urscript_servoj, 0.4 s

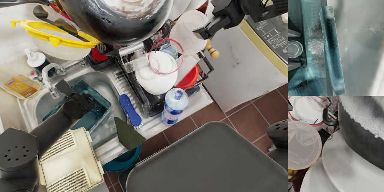R joints -8 -159 14 -133 -131 14 18, 401 -285 370, 52 25 -82, 50 -86 5, 107. L joints -71 23 -123 -63 145 0 36, 545 178 -108, 40 4 -92, 29 -95 9, 47. Camera 159 36 792, 27 -15 -95, -49 -87 0
servoj([-0.1475, -2.7778, 0.2358, -2.3168, -2.2802, 0.2447, 0.3118]) # right
rq_move(0) # right
servoj([-1.2325, 0.4001, -2.1411, -1.1066, 2.5378, -0.0026, 0.6198]) # left
rq_move(143) # left

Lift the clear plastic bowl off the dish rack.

servoj([-0.1236, -2.7664, 0.2296, -2.3175, -2.2777, 0.2277, 0.2873]) # right
servoj([-1.2495, 0.4145, -2.1532, -1.1888, 2.4997, -0.0578, 0.6870]) # left
rq_move(141) # left
